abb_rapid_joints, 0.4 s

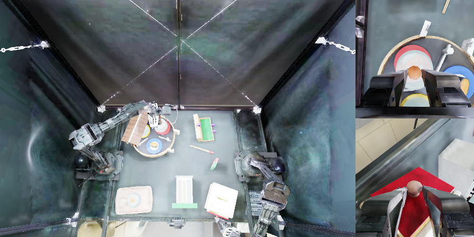R joints 74 29 8 -43 82 27, -307 -228 66, 51 55 -66, 19 67 71, 21. L joints 40 3 7 -12 65 38, 235 119 203, 1 -32 -95, -100 -8 1, 21. Camera -221 -1 1245, 42 1 -91, 1 -100 0
T_ROB_R: MoveAbsJ [73.8,29.1,8.2,-43.5,82.3,26.8], vmax, fine, tool0;
T_ROB_R: g_MoveTo 21.2;
T_ROB_L: MoveAbsJ [39.6,2.8,7.3,-11.8,64.8,37.5], vmax, fine, tool0;
T_ROB_L: g_MoveTo 20.5;

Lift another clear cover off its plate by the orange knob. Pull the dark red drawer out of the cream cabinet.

T_ROB_R: MoveAbsJ [73.6,31.0,4.8,-42.9,82.8,25.5], vmax, fine, tool0;
T_ROB_R: g_MoveTo 14.5;
T_ROB_L: MoveAbsJ [39.5,2.1,6.5,-11.8,64.8,37.4], vmax, fine, tool0;
T_ROB_L: g_MoveTo 7.2;
